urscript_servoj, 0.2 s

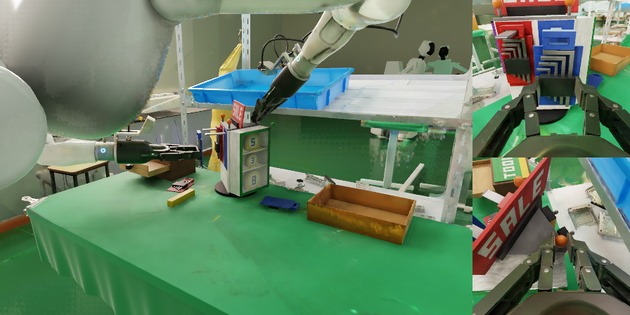R joints 118 -41 -90 77 -54 -50 32, 506 -53 248, 30 69 -65, 94 -35 6, 16. L joints -24 38 59 -73 -26 58 87, 342 74 151, 68 -73 -7, -73 -68 -1, 46. Camera -435 -534 422, 82 49 -28, 51 -86 0
servoj([2.0509, -0.7217, -1.5679, 1.3385, -0.9391, -0.8716, 0.5561]) # right
rq_move(212) # right
servoj([-0.4155, 0.6619, 1.0304, -1.2783, -0.4525, 1.0086, 1.5204]) # left
rq_move(132) # left

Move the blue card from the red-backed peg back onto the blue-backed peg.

servoj([2.0514, -0.7183, -1.5668, 1.3417, -0.9413, -0.8638, 0.5584]) # right
rq_move(215) # right
servoj([-0.4162, 0.6597, 1.0293, -1.2974, -0.4575, 0.9885, 1.5199]) # left
rq_move(167) # left
